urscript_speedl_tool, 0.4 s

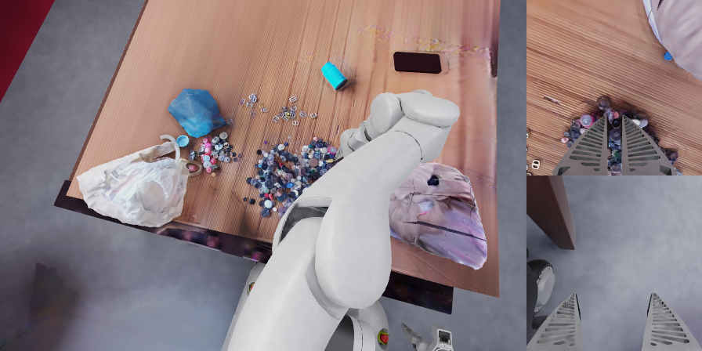R 651 1067 -341, 31 94 15, 94 -29 -17, 119. L 264 738 216, 0 100 0, 14 0 -99, 22. Base. Camera 772, 4 97 23, 100 -5 0

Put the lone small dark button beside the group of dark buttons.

speedl(in_tool([0.000, 0.000, 0.000, 0.00, 0.00, 0.00]), a=5) # right
rq_move(2) # right
speedl(in_tool([-0.004, 0.002, 0.010, -0.01, -0.01, -0.02]), a=5) # left
rq_move(206) # left
set_base([0.000, 0.000, 0.000])
